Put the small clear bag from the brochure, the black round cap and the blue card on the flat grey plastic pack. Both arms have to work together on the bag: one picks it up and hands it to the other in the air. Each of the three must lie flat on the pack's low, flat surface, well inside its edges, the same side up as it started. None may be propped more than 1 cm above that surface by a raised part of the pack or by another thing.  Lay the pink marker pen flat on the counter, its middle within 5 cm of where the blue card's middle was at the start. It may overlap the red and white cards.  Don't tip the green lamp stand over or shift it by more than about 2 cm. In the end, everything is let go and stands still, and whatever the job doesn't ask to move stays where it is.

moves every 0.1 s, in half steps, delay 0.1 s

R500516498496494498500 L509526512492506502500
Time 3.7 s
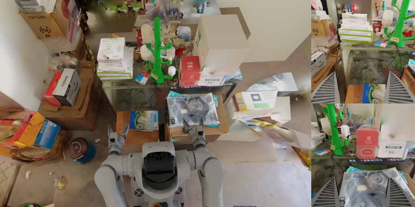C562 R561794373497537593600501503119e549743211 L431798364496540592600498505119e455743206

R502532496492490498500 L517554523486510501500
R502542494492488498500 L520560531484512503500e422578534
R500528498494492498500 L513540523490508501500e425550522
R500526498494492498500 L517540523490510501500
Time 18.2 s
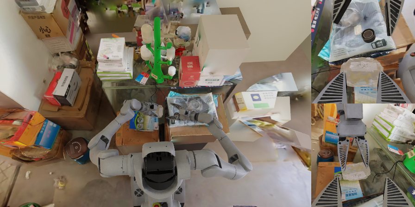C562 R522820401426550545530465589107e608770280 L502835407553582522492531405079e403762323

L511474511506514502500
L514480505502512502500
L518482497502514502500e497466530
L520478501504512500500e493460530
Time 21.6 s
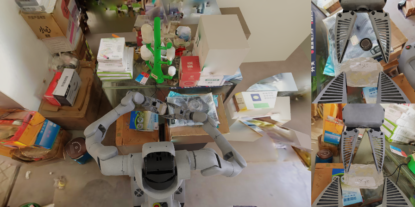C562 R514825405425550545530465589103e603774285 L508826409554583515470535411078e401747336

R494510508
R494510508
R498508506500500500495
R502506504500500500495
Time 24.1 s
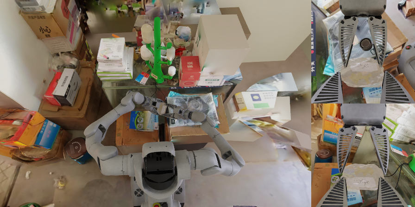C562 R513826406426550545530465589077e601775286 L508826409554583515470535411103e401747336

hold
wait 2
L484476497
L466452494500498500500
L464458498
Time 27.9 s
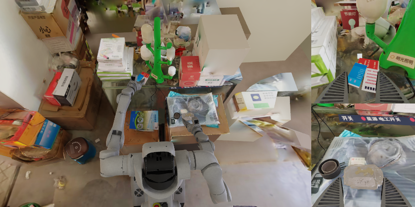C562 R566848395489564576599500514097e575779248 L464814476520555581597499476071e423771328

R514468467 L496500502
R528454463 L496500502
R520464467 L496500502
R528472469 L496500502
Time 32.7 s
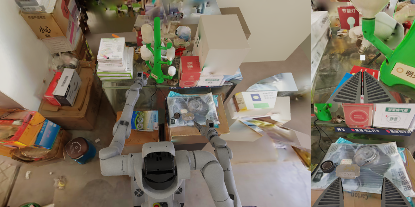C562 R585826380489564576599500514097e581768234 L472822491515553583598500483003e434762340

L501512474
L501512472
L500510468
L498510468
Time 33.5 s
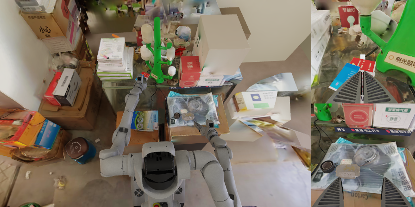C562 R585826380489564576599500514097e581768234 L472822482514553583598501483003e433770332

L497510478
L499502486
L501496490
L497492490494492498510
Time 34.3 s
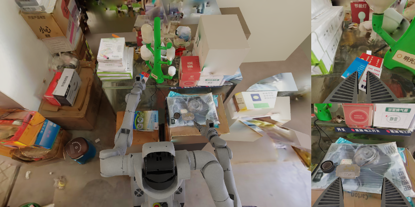C562 R585826380489564576599500514097e581768234 L465821478502559581600499497024e438772331

L499492486484472493520
L510494491490486496510
L510494495490488496520
L492498492488482497519
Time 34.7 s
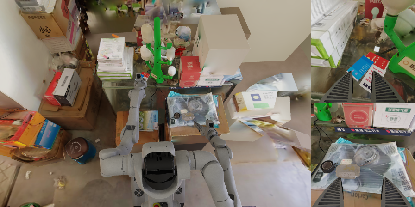C562 R585826380489564576599500514097e581768234 L463819476491566575599496515051e447769334

L500492492490484498510e513476523
L508494494494494498500e495484516
L496496498496494500519
L492498496494490500519
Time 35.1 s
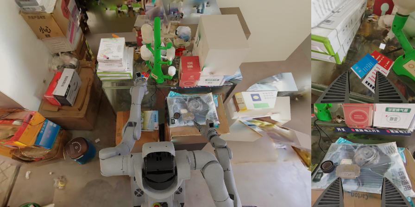C562 R585826380489564576599500514097e581768234 L462819475485570569597496525069e450765338

L500496496494488498510
L502492498494488496500e501478518
L502494498494490498500e495478520
L494494502
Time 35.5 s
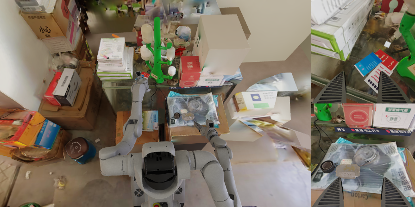C562 R585826380489564576599500514097e581768234 L460818473479574564594497534082e451761341

L502496504
L504500502
L504500500
L504500500
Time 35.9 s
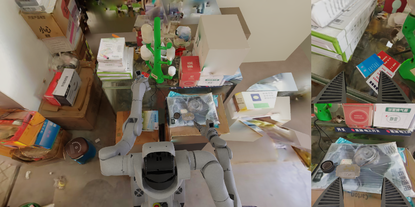C562 R585826380489564576599500514097e581768234 L459818473478574564594498535082e451760342

L504500500
L504500500
L504500500
L504500500
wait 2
L513498519508514500460
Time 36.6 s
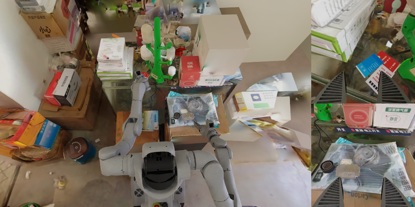C562 R585826380489564576599500514097e581768234 L460818474479574564594497535082e450760342

L524498537514530503460
L518508541514534505460
L512508541512530507469
L510508549512528507476
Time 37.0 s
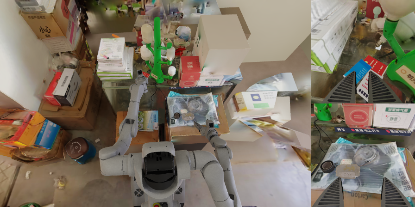C562 R585826380489564576599500514097e581768234 L467817481492568573599496515020e444760342

L507506554514528505500e451470520
L494502534510516504500
L491502530508512502500
L510504535508516502500
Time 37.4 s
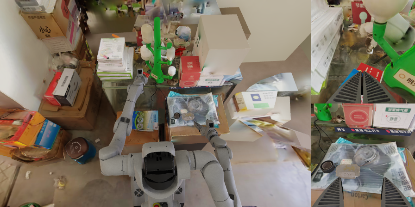C562 R585826380489564576599500514097e581768234 L469818489503562578600498498001e436757345

L502504536508514504500
L499498522504508502500
L497504516502504502500
L499512514
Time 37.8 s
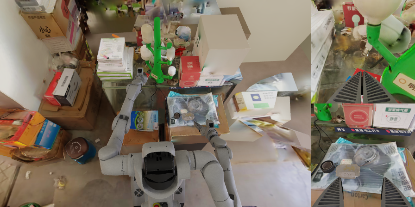C562 R585826380489564576599500514097e581768234 L471820495509559580599499489001e435751348

L501512512
L503508510502502500500
L506506508
L504508506
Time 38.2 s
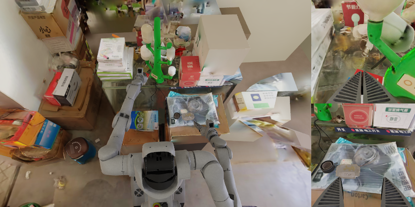C562 R585826380489564576599500514097e581768234 L471822496509559580599499489001e436748350

L504504504
L504502502
L504504502
L502506500
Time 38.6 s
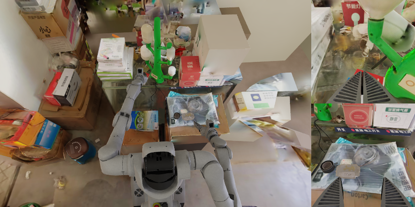C562 R585826380489564576599500514097e581768234 L471823497509559580599499489001e437747351

L502504500
L502504500
L502504500
hold
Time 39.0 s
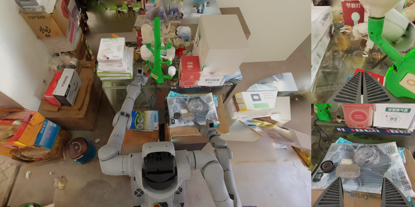C562 R585826380489564576599500514097e581768234 L471824497509559580599499489001e437747351

hold
hold
hold
hold
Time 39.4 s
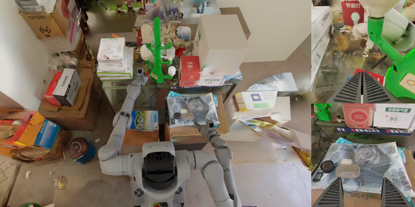C562 R585826380489564576599500514097e581768234 L471824497510559580599500489001e437747351

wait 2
L500502494
L499504490
L491510484
L489510481
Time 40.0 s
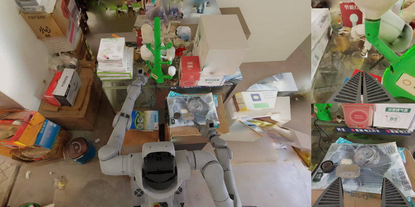C562 R585826380489564576599500514097e581768234 L472823497510558581599500487001e437749350

L491508482
L495508482
L495508488
L497508488
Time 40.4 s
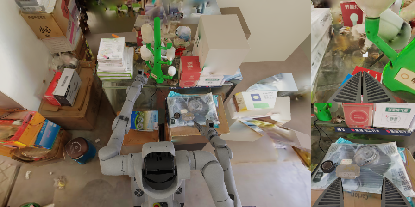C562 R585826380489564576599500514097e581768234 L471823494510558581599500487001e435753347

L497506488
L497508488
L497508488
L497508486
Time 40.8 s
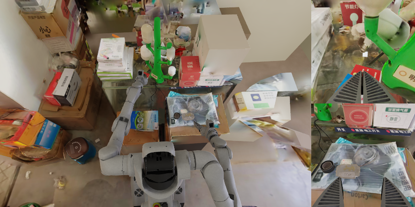C562 R585826380489564576599500514097e581768234 L472823493510558581599500488001e434755346

L497508488
L496508492
L496506494
L496506496
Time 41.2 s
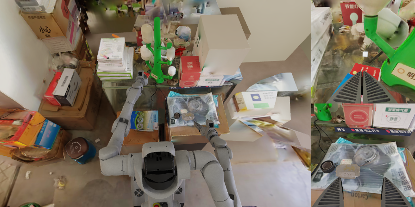C562 R585826380489564576599500514097e581768234 L472823491510558581599500488001e434757345

L494506496
L494506496
L496506496
L496506496
L496504498
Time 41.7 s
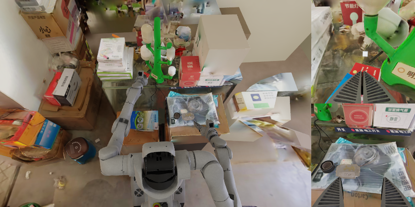C562 R585826380489564576599500514097e581768234 L472823491510558581599500488001e434757344

L496504498
L496504496
L496504496
L496504498
L496506498
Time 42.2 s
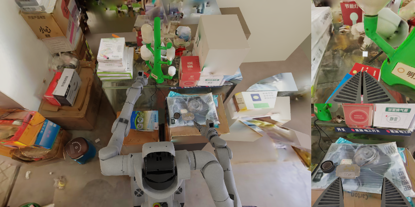C562 R585826380489564576599500514097e581768234 L472823491510558581599500488001e434757344

L496506498
L496504498
L498504496
L498504496
L498504498
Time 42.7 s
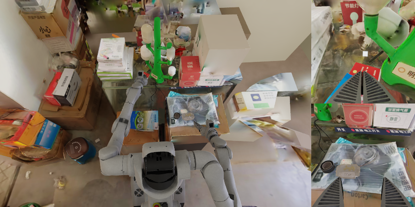C562 R585826380489564576599500514097e581768234 L472823491510558581599500488001e434757344

L496504498
L496504498
L498504498
L498504498
L496504492
L497504486
L495506480
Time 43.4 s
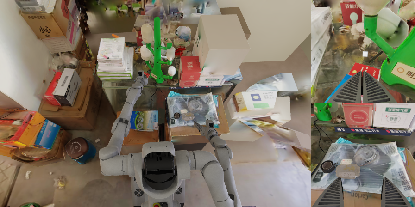C562 R585826380489564576599500514097e581768234 L472823490510558581599500488001e433758344

L493508478
L495508484
L495508486
L495506486
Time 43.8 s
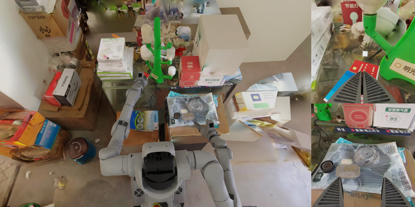C562 R585826380489564576599500514097e581768234 L472823488510558581599500488001e432760341

L495508486
L495508488
L495506488
L495506488
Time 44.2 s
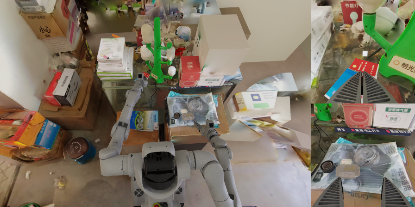C562 R585826380489564576599500514097e581768234 L472823486510558581599500488001e432762340

L495506486
L495506490
L494506494
L494506496
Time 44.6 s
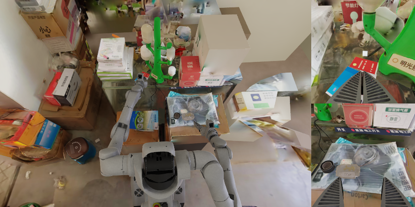C562 R585826380489564576599500514097e581768234 L471823485510558581599500488001e431764338

L496506496
L496504496
L496504496
L496504496
L496506498
L496506498
L496504498
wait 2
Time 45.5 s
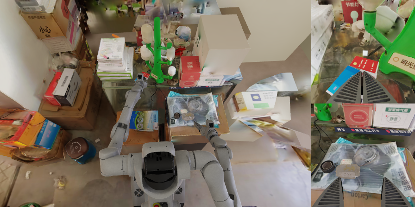C562 R585826380489564576599500514097e581768234 L471824485510558581599500488001e431764338

L494502500
L492502502
L490500503
L490500505
L490500505
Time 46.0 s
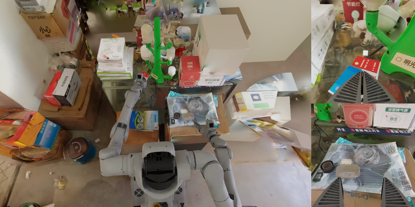C562 R585826380489564576599500514097e581768234 L470824485510559580599500488001e431763339

L492500506
L494494506
L496490504
L492488504502490500500
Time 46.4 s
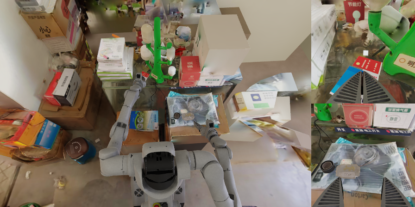C562 R585826380489564576599500514097e581768234 L468823486509559581599500488001e431763339

L488488503502480500500
L492490502502474498500
L492490504502472498500
L500496502502484500500
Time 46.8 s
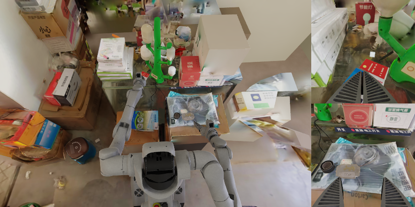C562 R585826380489564576599500514097e581768234 L464821486495558581600500506001e435764339

L508496500
L500496502
hold
L498496502
L498496502
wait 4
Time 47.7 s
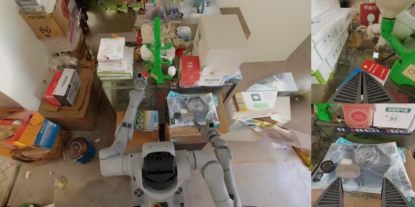C562 R585826380489564576599500514097e581768234 L464821486493557582600500508001e438763340

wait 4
L489502517
L480504535
L485498529
L485494527
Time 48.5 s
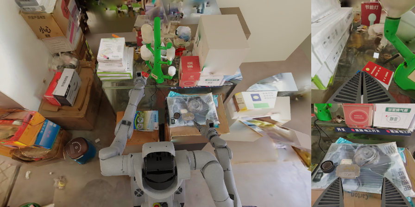C562 R585826380489564576599500514097e581768234 L462821491493557582600500508001e438760343

L487500527
L487496527
L491494522
L495500516
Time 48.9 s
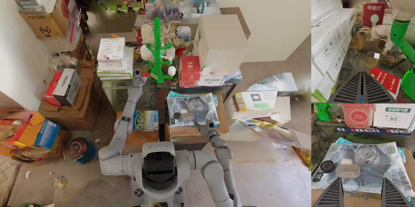C562 R585826380489564576599500514097e581768234 L459822495493557582600500508001e438754347

L499506512
L501508510
L501504510
L502502508
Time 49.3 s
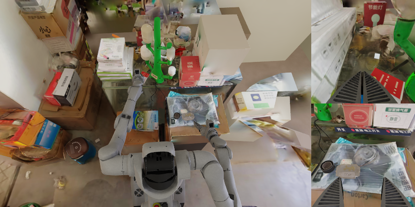C562 R585826380489564576599500514097e581768234 L459823497493557582600500508001e438751349

L502502504
L502504502
L502504500
L504504500
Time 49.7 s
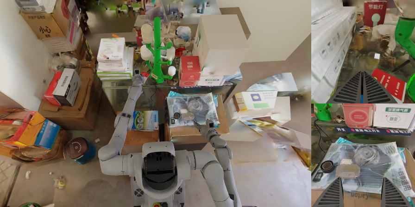C562 R585826380489564576599500514097e581768234 L458824497493557582600500509001e439749350

L504504500
L504502500
hold
hold
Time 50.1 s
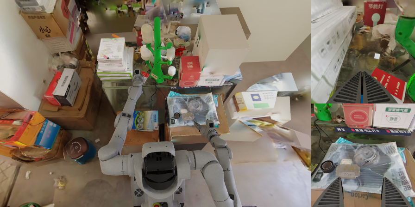C562 R585826380489564576599500514097e581768234 L459824497493557582600500508001e439749350

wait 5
L502502496500496500500
L504502490500494500500
L501502488500492500500
L497508488498492498500
L495508486498490498500
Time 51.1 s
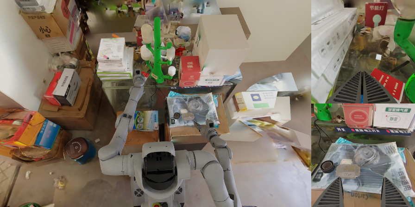C562 R585826380489564576599500514097e581768234 L459824496489556582599501513001e441751349

L495506484498490498500
L497508482498490498500
L495510480498490500500
L497508480498490498500
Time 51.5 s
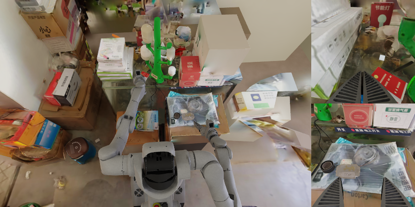C562 R585826380489564576599500514097e581768234 L457824494484556581598501519001e442753348

L495508480498490498500
L495508478498492498500
L497510478498492498500
L495512480498492498500e496510494
